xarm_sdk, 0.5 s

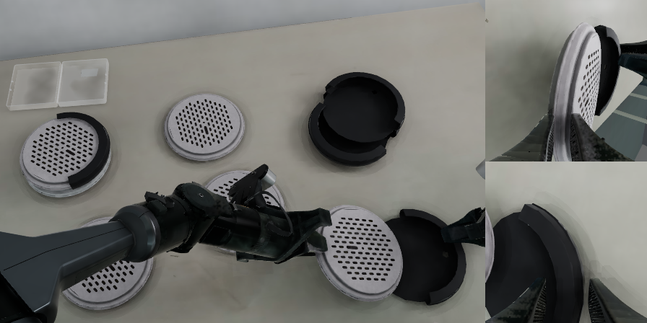R 220 -405 34, 19 54 -82, 25 -83 -49, 33. L 218 -167 81, -5 -76 -64, -6 -64 77, 14. Camera 7 -28 709, 50 -8 -86, -16 -99 0
right.set_servo_cartesian([220.2, -404.8, 33.7, -149.0, -17.3, 6.8])
right.set_gripper_position(284)
left.set_servo_cartesian([218.1, -167.1, 80.8, 130.1, -1.0, -4.6])
left.set_gripper_position(121)

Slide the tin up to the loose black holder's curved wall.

right.set_servo_cartesian([219.9, -400.2, 33.8, -149.0, -17.2, 7.8])
right.set_gripper_position(286)
left.set_servo_cartesian([215.3, -209.4, 52.6, 130.4, -0.3, -4.1])
left.set_gripper_position(101)
